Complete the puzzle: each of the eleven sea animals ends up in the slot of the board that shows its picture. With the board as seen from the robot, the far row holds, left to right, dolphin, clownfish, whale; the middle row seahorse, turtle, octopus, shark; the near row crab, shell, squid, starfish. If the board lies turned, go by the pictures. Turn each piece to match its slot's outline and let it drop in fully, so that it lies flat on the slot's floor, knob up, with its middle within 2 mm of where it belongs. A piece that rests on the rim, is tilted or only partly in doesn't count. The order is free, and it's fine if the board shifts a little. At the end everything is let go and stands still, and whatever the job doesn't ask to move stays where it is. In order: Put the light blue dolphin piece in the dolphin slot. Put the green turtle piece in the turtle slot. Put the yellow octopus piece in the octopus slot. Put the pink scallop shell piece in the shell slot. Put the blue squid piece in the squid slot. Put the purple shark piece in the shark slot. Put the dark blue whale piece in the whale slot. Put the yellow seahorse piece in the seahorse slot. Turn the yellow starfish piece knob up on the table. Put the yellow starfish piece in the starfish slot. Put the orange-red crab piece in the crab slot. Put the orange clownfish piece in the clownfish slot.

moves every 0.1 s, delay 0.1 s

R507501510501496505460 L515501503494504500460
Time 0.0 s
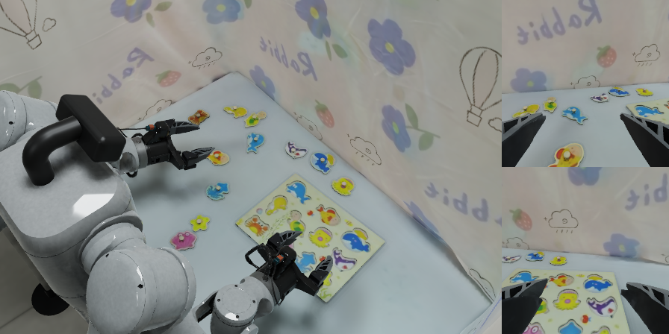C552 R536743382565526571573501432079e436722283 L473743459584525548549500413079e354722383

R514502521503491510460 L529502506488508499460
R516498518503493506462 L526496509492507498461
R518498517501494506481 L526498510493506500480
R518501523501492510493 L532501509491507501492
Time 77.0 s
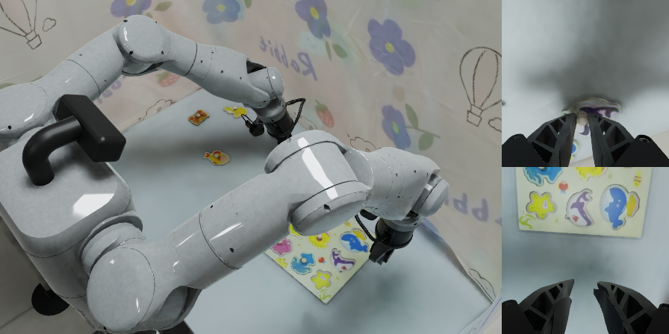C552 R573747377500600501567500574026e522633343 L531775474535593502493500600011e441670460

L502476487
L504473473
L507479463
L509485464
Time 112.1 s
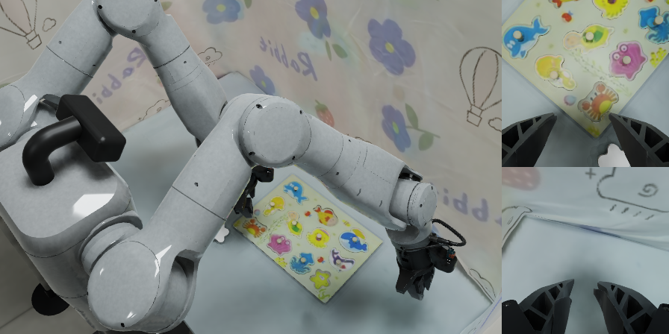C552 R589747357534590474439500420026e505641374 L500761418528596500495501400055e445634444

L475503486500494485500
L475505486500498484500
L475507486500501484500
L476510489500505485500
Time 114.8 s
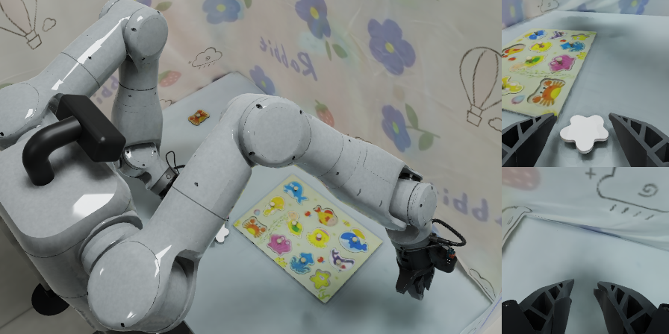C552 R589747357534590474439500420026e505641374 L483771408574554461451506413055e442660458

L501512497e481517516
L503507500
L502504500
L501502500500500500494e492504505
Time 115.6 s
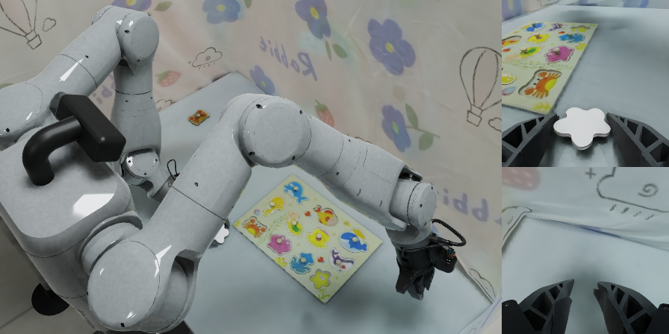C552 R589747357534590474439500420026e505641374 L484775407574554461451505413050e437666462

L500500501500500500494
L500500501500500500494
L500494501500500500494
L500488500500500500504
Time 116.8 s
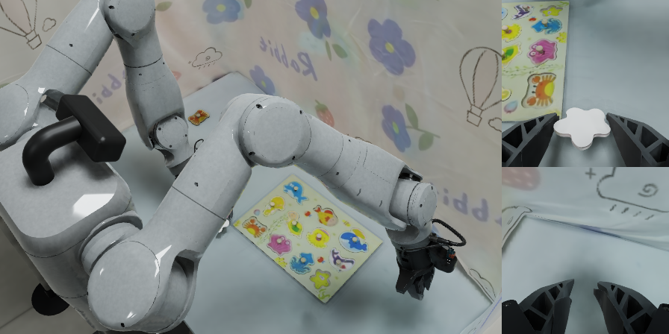C552 R589747357534590474439500420026e505641374 L484768412542578454423503436050e441640452

L511492516510513507500
L512493518511513506500
L512494518511514505500
L513494519511514505500
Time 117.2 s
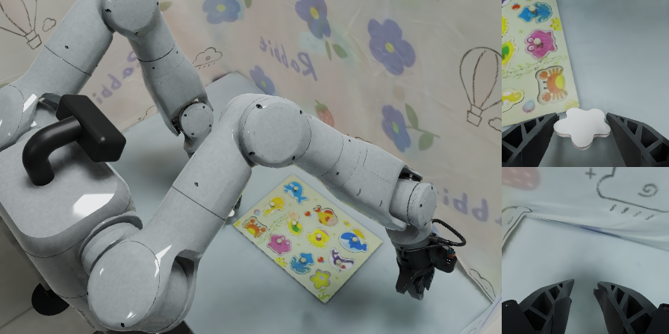C552 R589747357534590474439500420026e505641374 L487766419525588460412503453050e445633444

L513495521512514505500
L514496522512514504500
L514496522512513504500
L513497523512513503500
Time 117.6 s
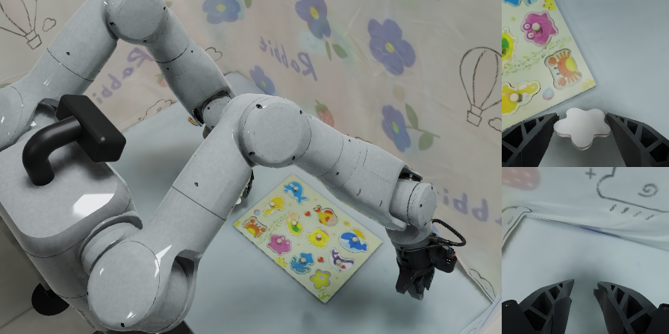C552 R589747357534590474439500420026e505641374 L491764427512595470405502470050e449631437

L513497523513514502500
L513498524513513503500
L513499524513513502500
L513500525513513501500
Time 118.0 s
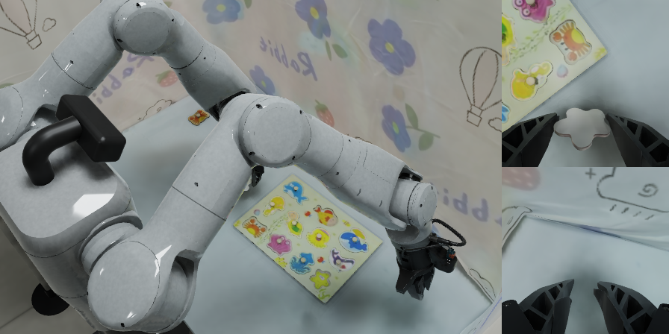C552 R589747357534590474439500420026e505641374 L496763437504599487401502490050e454632430

L511501524512513501500e506506496
L512501524513513500500e504506500
L512502520512513499500
L512503519512513499500
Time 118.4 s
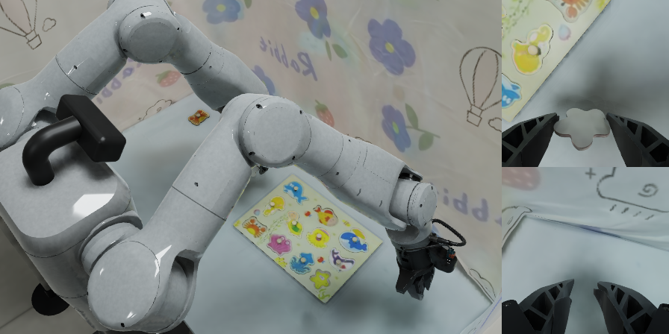C552 R589747357534590474439500420026e505641374 L502764449503600508401502513050e457634427

L511503521512513499500
L511503521512513498500e501506505
L510504521512513497500e499505510
L510506515510512496500
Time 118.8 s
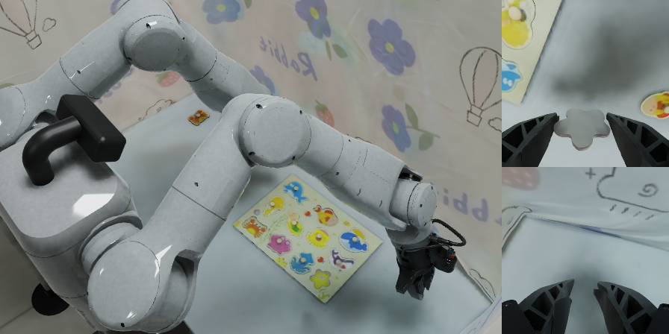C552 R589747357534590474439500420026e505641374 L506764458508597524405501530050e459636425

L507507513511513496500
L506507516511513496500e501506505
L504507515511513496500e499507512
L505508511510512494500
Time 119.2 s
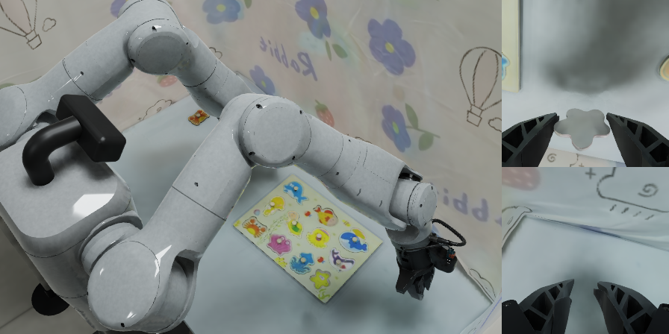C552 R589747357534590474439500420026e505641374 L511766467523589539414500550050e460638425

L504510507509512494500
L501509508509512495500
L499507505505507497500e498508513
L498507504504506497500e496508517
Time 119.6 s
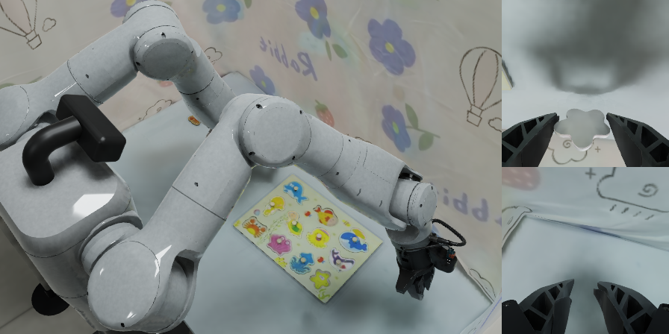C552 R589747357534590474439500420026e505641374 L513768470537582545423500564050e461642427

L502506503505508495500
L500508501505509495500
L498508502506509495500
L497510501506509494500e500516512
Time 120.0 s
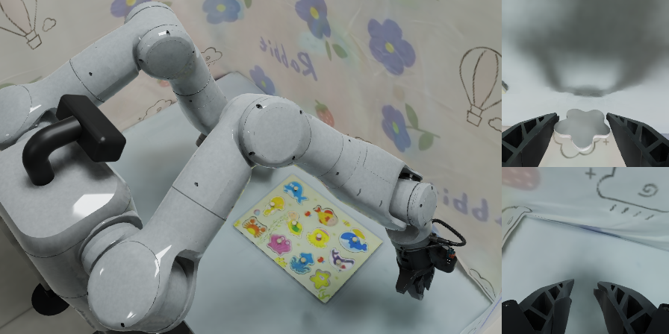C552 R589747357534590474439500420026e505641374 L515770471550574546432501573050e460646431

L497510500505508495500e498515514
L496507499501503498500
L498503498
hold
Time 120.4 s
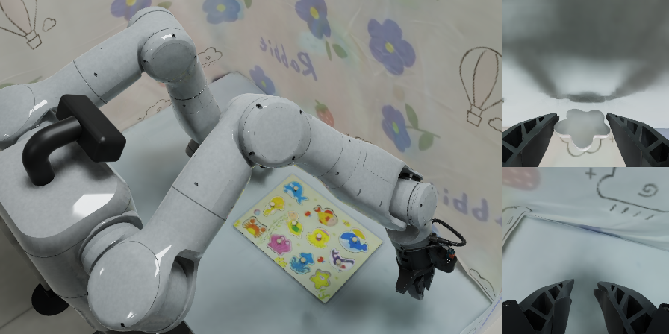C552 R589747357534590474439500420026e505641374 L515772472556569545437500578050e460650434

hold
L499503499500500500490
L499506499
L500506500
L500504501
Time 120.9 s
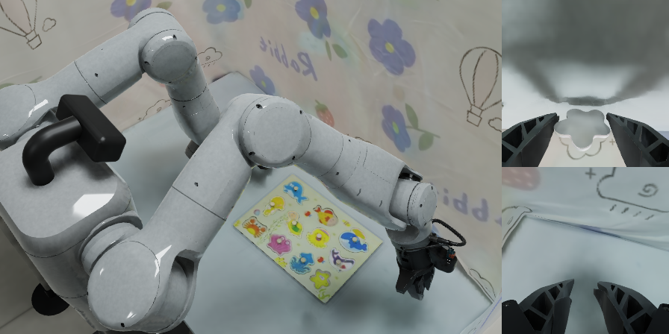C552 R589747357534590474439500420026e505641374 L514773471556569545437501577050e461651434

L500502500
hold
L501501500500500500516
L501501500500500500516
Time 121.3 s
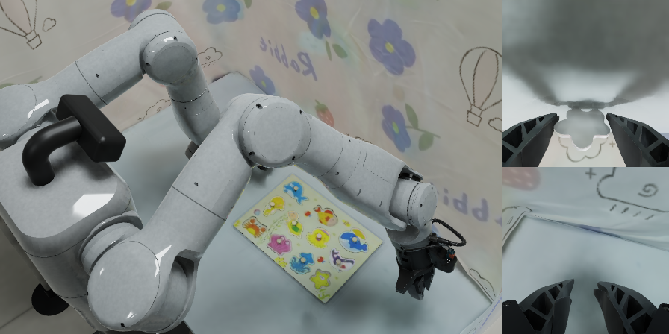C552 R589747357534590474439500420026e505641374 L514774471556569545437501577051e461651434

L500500500500500501511
hold
Le497500505
Le497500505
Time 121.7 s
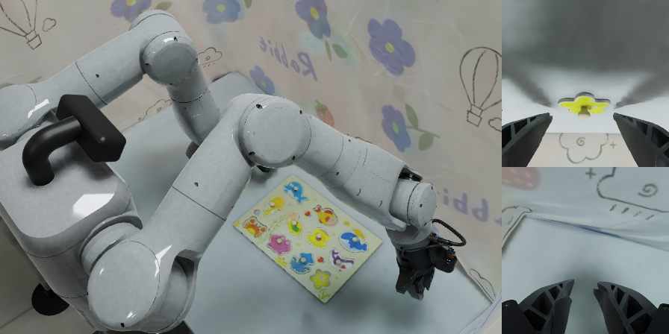C552 R589747357534590474439500420026e505641374 L514774471556570545437500578064e461651434

hold
L501496499498500502500
L500493499496500504500
L498486501493497508500
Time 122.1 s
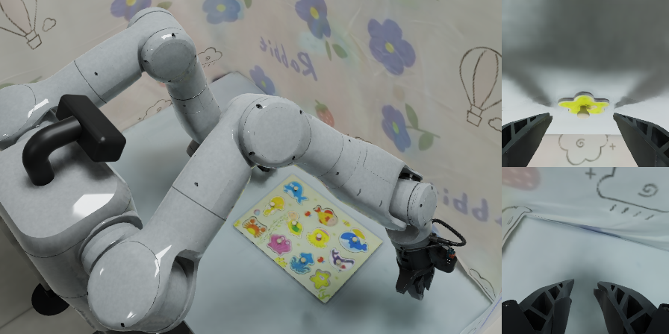C552 R589747357534590474439500420026e505641374 L514773471553573543437500577064e459648435

L495484502491494511500
L497481504491492510500
L496482505490492510500
L500488504494495506500
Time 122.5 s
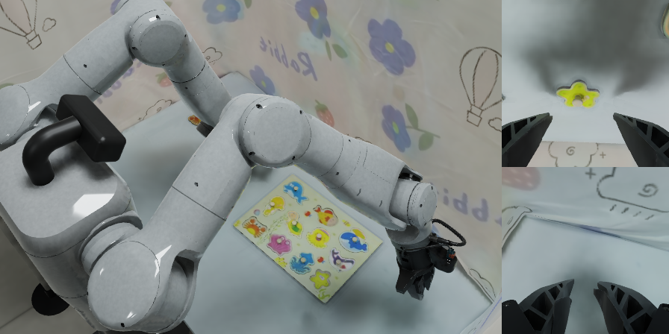C552 R589747357534590474439500420026e505641374 L510768471534587535429500570064e456641435

L503493504
hold
hold
hold
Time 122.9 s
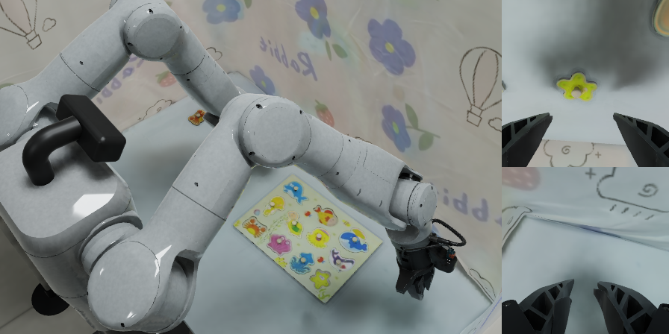C552 R589747357534590474439500420026e505641374 L511767472533588535427500569064e455639436

R491502512502503503500 L489497509500494501462
R482503525504506505500 L479495516499487501462
R486502525505504504500 L482496515499489501476
R486502525504503503500 L481497516500491501494
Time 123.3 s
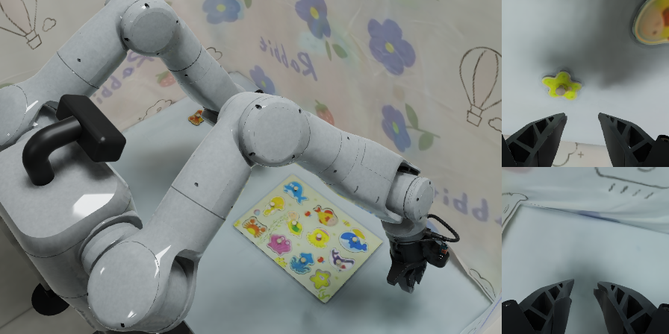C552 R584748364528593476435500424026e504640374 L506765476528588538419500559028e452637438

R482503527504505504500 L475498519499489501500
R480504532504505504500e500494496 L471498522499488501500
R489502521503502502500e503494494 L482499514500493500500
R487502522504502503500 L483500514500493500500
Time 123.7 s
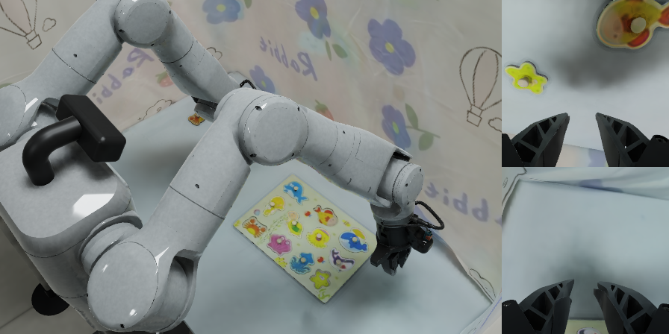C552 R578750374522595479431500428026e504639374 L497765483522589540412500548027e449636442

R483502525504505504500 L477500517499490501500
R479503531505505504500 L471500523499488501500
R488502520503502502500 L482500514500493501500
R487502520503503502500 L481500514500492501500
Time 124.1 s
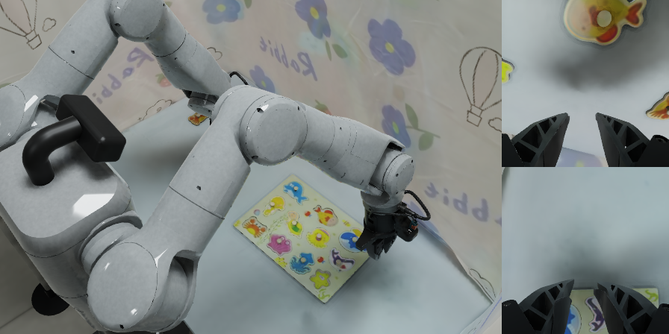C552 R571751382516597482426500432026e503638374 L489765489517590541407500536027e446635445

R482503526504505503500e503498496 L477501517499489500500
R479504532505504504500e504499496 L472501522499488501500
R487502521504503503500 L483500514499493501500
R487502520503503503500 L485500512499493500500
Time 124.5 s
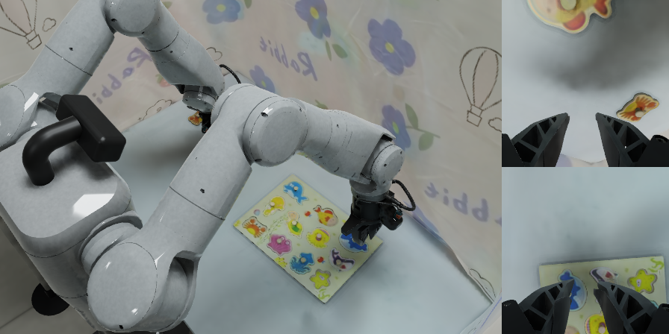C552 R565752392511598486422500437026e503638374 L480765495510590542403500523027e442636448

R483504525504505503500 L481501515499489500500
R479505531505505504500 L477502518499488501500
R486503519503502503500 L486501511500493501500
R487503519503502502500 L488502509500493501500
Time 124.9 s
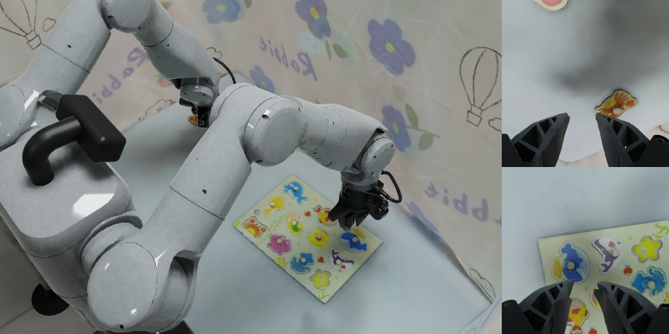C552 R558753402506599491419500442026e503638374 L473766501504591541400500509027e439636451

R482505526504505503500e504502498 L487503510499490500500
R477506532505505504500e504503498 L485503512499488500500
R486503520504503503500 L490502508499493500500
R487503519503503502500 L492502506499493500500
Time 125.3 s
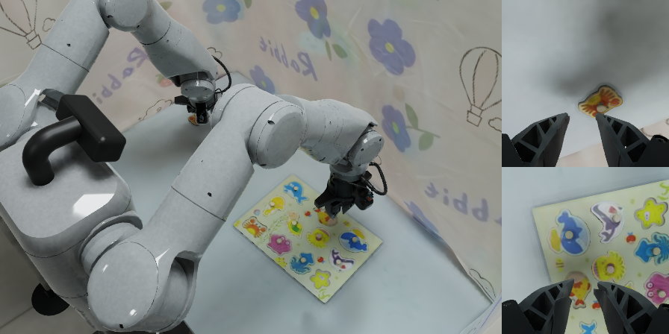C552 R551755412502600496415499447026e504640375 L469766504499592540400501496027e438638453

R483504525504505502500 L490503506499489501500
R478506531506505503500 L490503508499488500500
R486504519504503502500 L495502505499493500500
R486504519503502502500 L495502504499493500500
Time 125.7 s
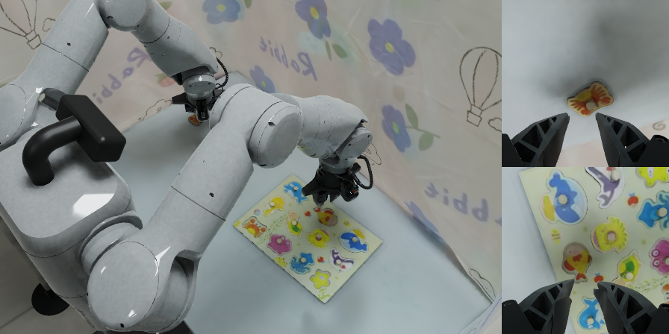C552 R545756421499600502412500453026e503641376 L465767507493592538402500481027e437640455

R482504526504504502500e505505499 L494504503499490500500
R478506531505505503500e505506500 L493504504499488500500
R486503519504503503500 L496503502499493500500
R487504518504503502500 L498503502499494500500
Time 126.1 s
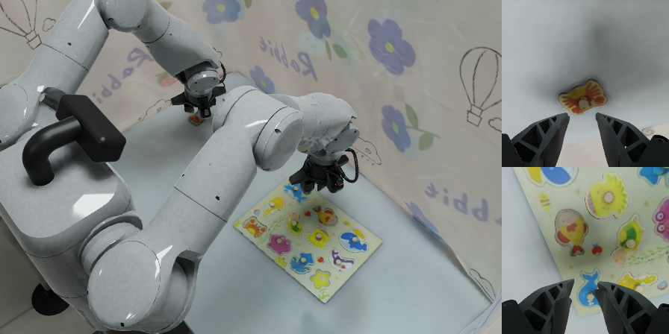C552 R538758430496600508409499458026e504643376 L463768508488593535405500468027e436642457

R482505526505505502500 L497504502499490500500
R477506531505505502500 L497504503499488500500
R486504519503502501500 L498503501499493500500
R486504518504502502500e505507499 L499502501
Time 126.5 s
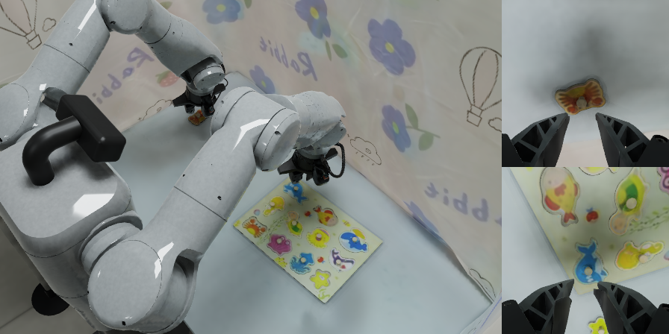C552 R532759440494599514407500463026e503646378 L462769509484593532410500456027e436644458

R483506525505505502500e506510500
R477507530506506503500
R485504519504503502500
R485505518503503502500
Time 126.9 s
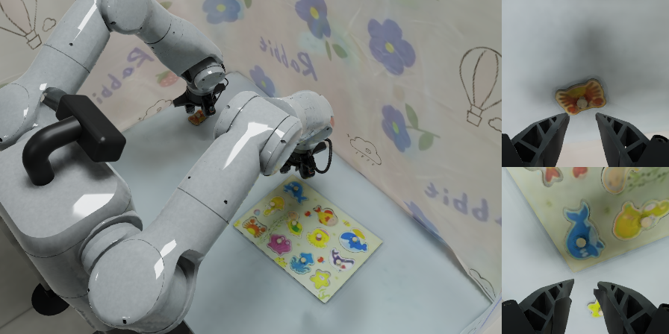C552 R526761449494598521405500469026e504649379 L462769509484593532410500456027e436644458

R483506526505505502500
R479508527506504502500
R481508524507506502500e504512501
R482507522507507502500e506512499
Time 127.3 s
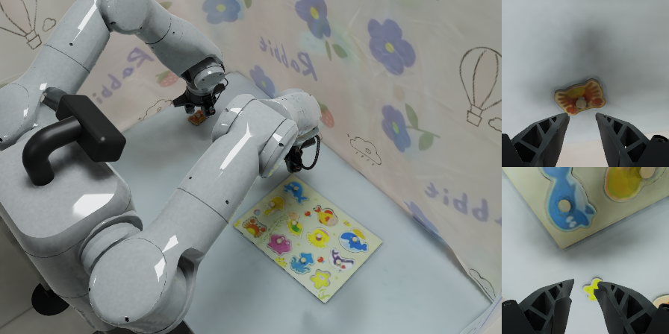C552 R519764460494595530403502477026e503653381 L462769509484593532410500456027e436644458

R485506515505505503500
R489506512505505502500
R492505512506506501500
R490505509505505502500
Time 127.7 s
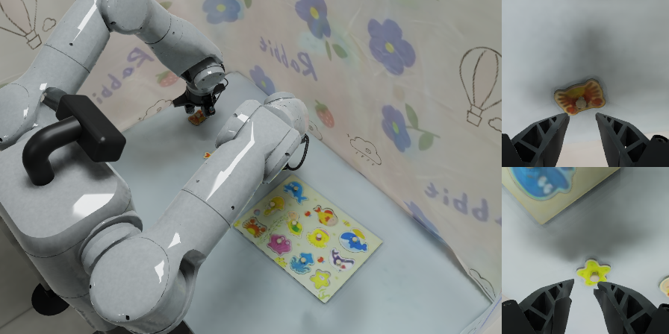C552 R515766466495592539401501485026e505656380 L462769509484593532410500456027e436644458

R493505508505504502500
R495504506505504501500e509507495
R496504504505505501500e510507494
R494503504504504502500
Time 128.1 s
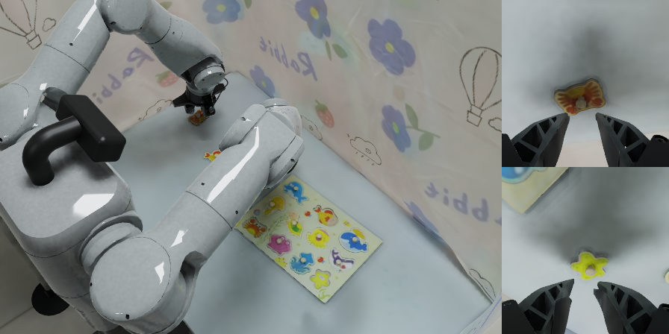C552 R513767469497589546400501492026e506658380 L462769509484593532410500456027e436644458

R496505503505505502500
R497505504507506501500
R497506501505505501500
R497503500502502501500
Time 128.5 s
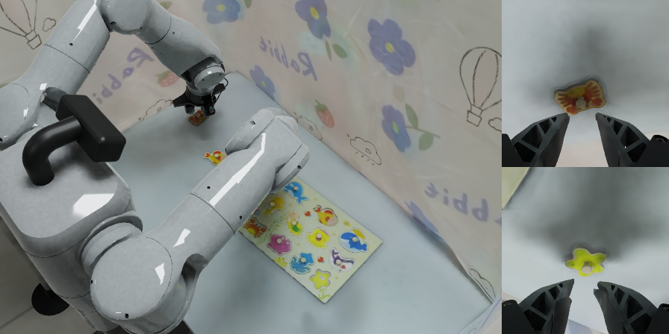C552 R511769471499585553400500498026e508660378 L462769509484593532410500456027e436644458

hold
hold
hold
R502507500495501500500
R502514500490501500500
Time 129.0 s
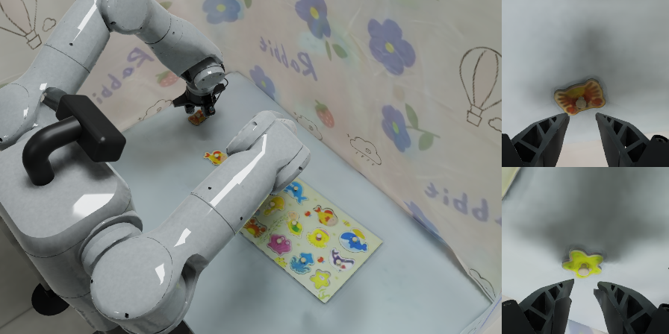C552 R512770470500586552400500499026e508661379 L462769509484593532410500456027e436644458

R500513502494500500494
R500510501499500500494
R500507499
R500504500
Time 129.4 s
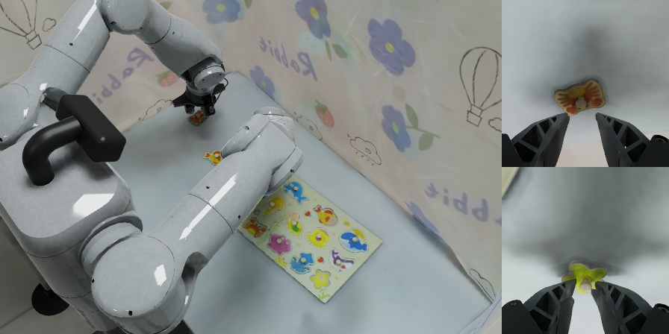C552 R512774471499589546400499500021e506664381 L462769509484593532410500456027e436644458

R500502500500499499480
R500501499500499499480e504503498
R499501499499500500491e504503497
R499501499499501501491
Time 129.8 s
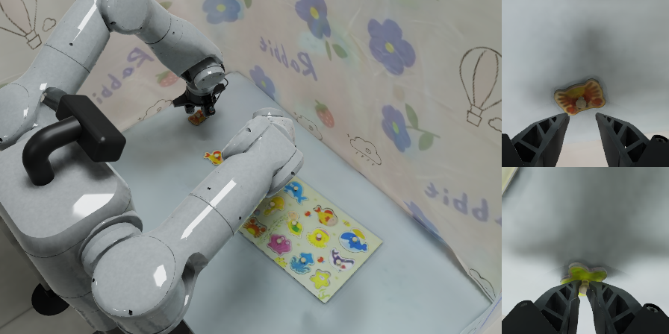C552 R512775471500589546400500500011e506665381 L462769509484593532410500456027e436644458

R500501500500500500491
R500493499
R500485499
R505476489500503500491
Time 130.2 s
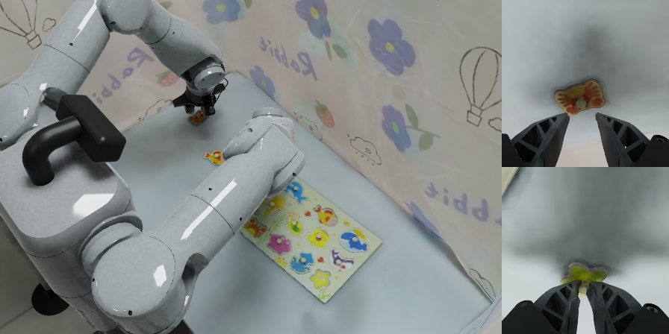C552 R511773470499589545400500499011e508662379 L462769509484593532410500456027e436644458

R510472478500507500491
R511477471500508500491
R511483470501506500491
R510488468501506500491
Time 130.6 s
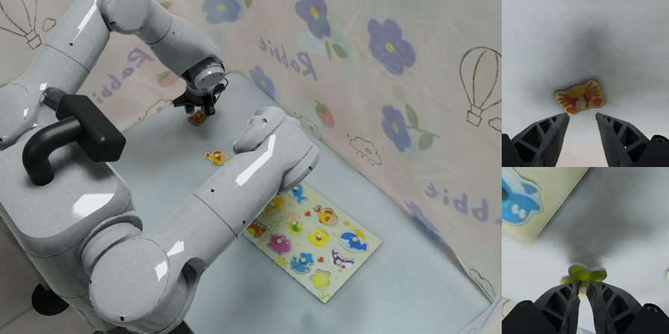C552 R515765459504589545400500509011e512652372 L462769509484593532410500456027e436644458

R512490467500507500491
R511492466500506500491
R512493467500506500491
R507495480500504500491
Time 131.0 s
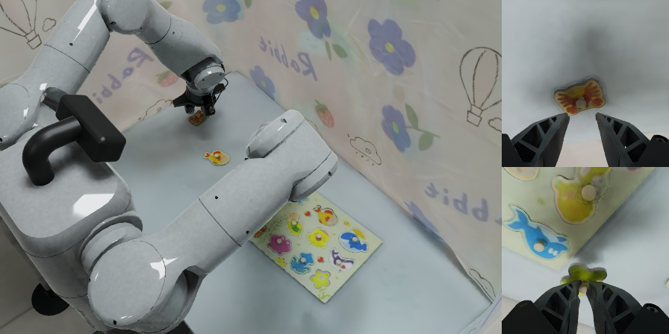C552 R519763445508589544402500518011e517645364 L462769509484593532410500456027e436644458

R508496481500504500491
R510496473500505500491
R513496466500506500491
R507496480501504500491
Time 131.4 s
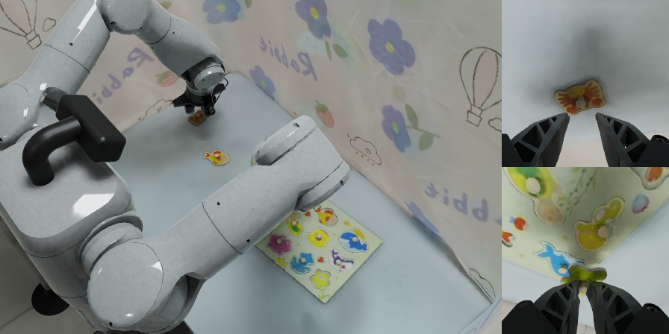C552 R523762436510589544403500524011e520642358 L462769509484593532410500456027e436644458

R507497480500504499491e502491489
R509497473500505499491e503490485
R512498466500506500491
R508498480500504500491
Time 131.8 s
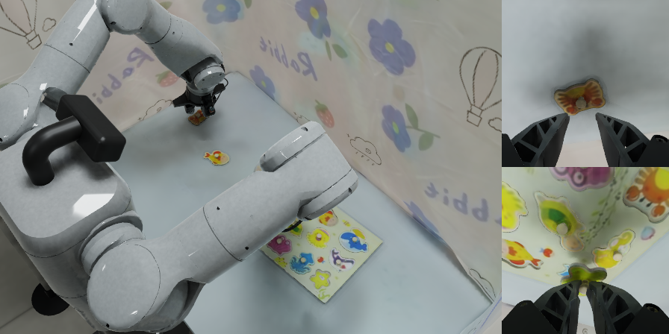C552 R526761423514589543405500532011e522639351 L462769509484593532410500456027e436644458

R508498481500504500491
R509498474501505500491
R512500466500506500491
R507499480500503500491
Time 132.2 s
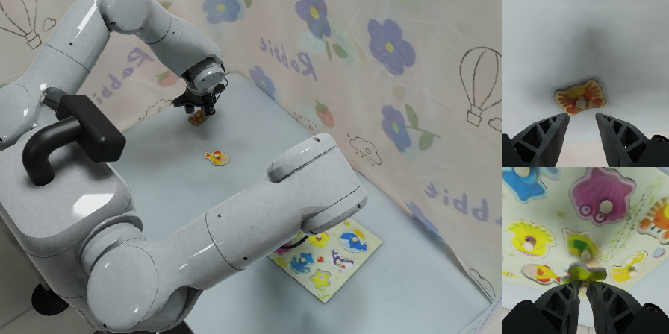C552 R530762412517589541408499539011e523637344 L462769509484593532410500456027e436644458

R507499481501503499491
R510500474501505499491
R511502466500507500491e502495482
R507500481500504500491e500496491
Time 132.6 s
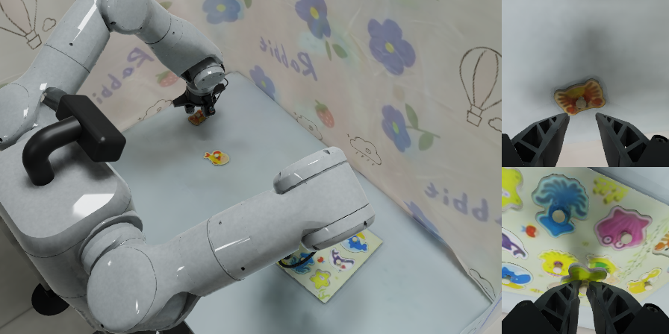C552 R534762401520589541411500545011e525635338 L462769509484593532410500456027e436644458

R506501481500504500491
R509503474500506500491
R509504471500506500491
R509504474499506502491
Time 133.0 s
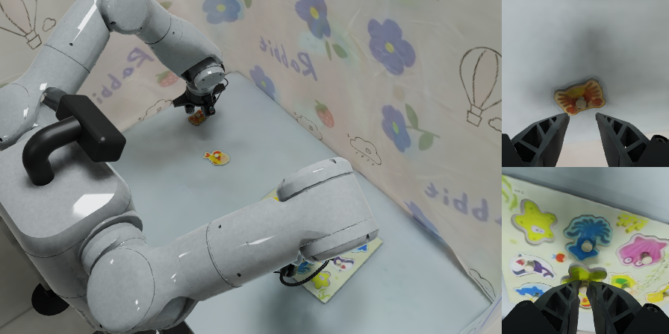C552 R536764391523589539414500552011e525635333 L462769509484593532410500456027e436644458

R509505477497507503491
R507503484497506502491
R506503489498505503491
R505504489498506504491
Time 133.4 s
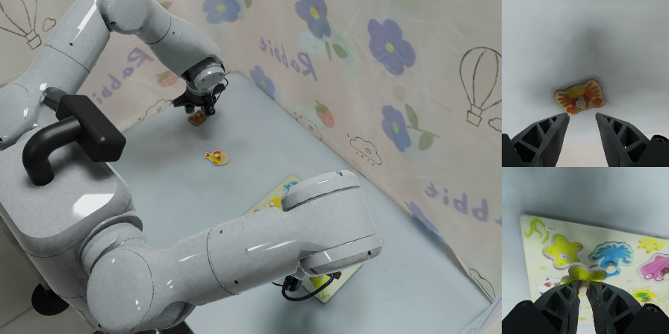C552 R539766384522592533419498558011e526635329 L462769509484593532410500456027e436644458

R506504491498506503491
R503502496499503501491
R502502498499503502491
R502504496499505503491
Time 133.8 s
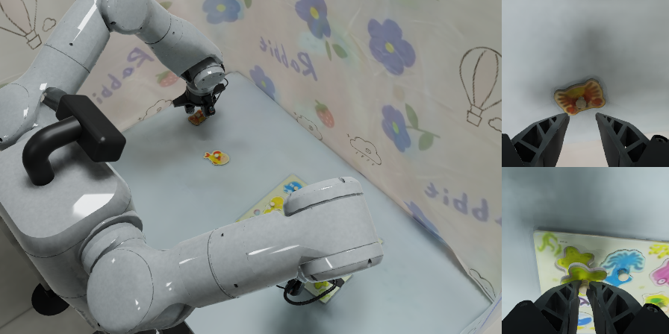C552 R540767380521594528424497565011e526635327 L462769509484593532410500456027e436644458

R502504497499505503491
R501503499499503503491
R501504501498504503491
R501505501498507504491
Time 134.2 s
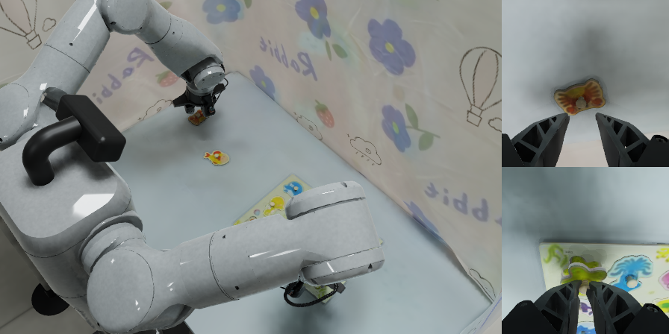C552 R541769378519595525428496570011e527636327 L462769509484593532410500456027e436644458

R501504502499505503491
R501501502
R500500502
R500499502
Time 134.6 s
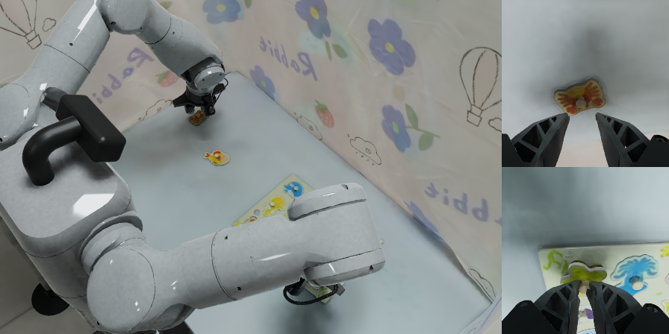C552 R541771377517596523433494574011e527638327 L462769509484593532410500456027e436644458

R500499502
R500500503
R500499503
hold
hold
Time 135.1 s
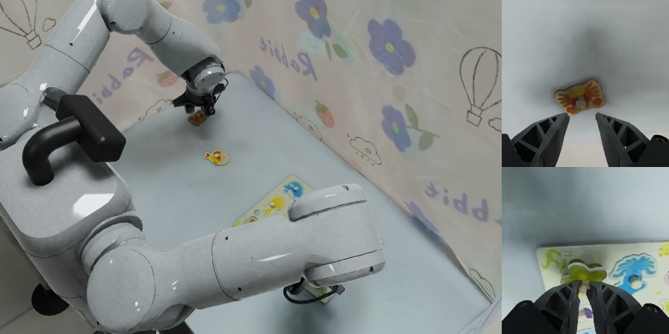C552 R541770378517596523433494574011e528638327 L462769509484593532410500456027e436644458

hold
R502499501500501501491
R504499502500502501491
R504501503
R501504501
R500505500
